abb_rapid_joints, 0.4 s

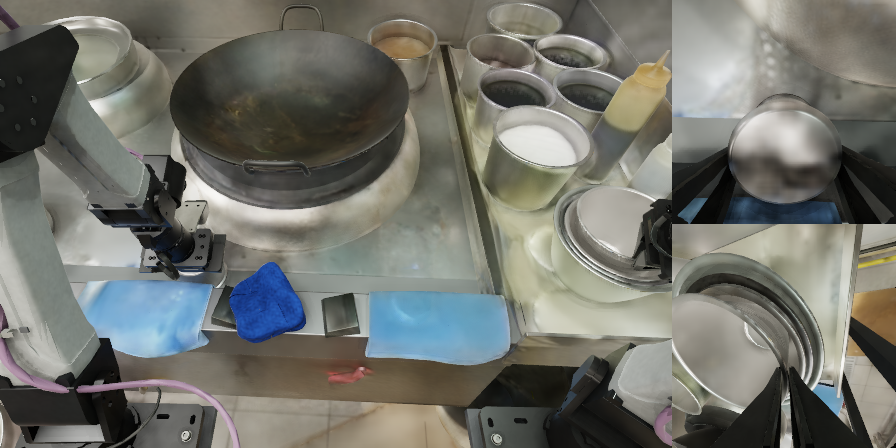R joints -40 82 44 -38 -8 61, 220 -418 191, 26 -5 -96, -95 18 -27, 7. L joints 2 116 38 1 1 1, 303 265 43, 24 -1 -97, 0 -100 2, 85. Camera -92 4 667, 62 1 -79, 1 -100 0
T_ROB_R: MoveAbsJ [-40.0,81.8,43.9,-38.5,-7.5,61.1], vmax, fine, tool0;
T_ROB_R: g_MoveTo 7.4;
T_ROB_L: MoveAbsJ [1.6,115.8,38.1,1.3,1.2,1.1], vmax, fine, tool0;
T_ROB_L: g_MoveTo 85.0;

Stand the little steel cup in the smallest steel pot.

T_ROB_R: MoveAbsJ [-39.8,82.9,42.1,-36.5,-6.9,61.4], vmax, fine, tool0;
T_ROB_R: g_MoveTo 20.9;
T_ROB_L: MoveAbsJ [1.5,116.3,38.7,1.9,1.3,1.5], vmax, fine, tool0;
T_ROB_L: g_MoveTo 74.9;
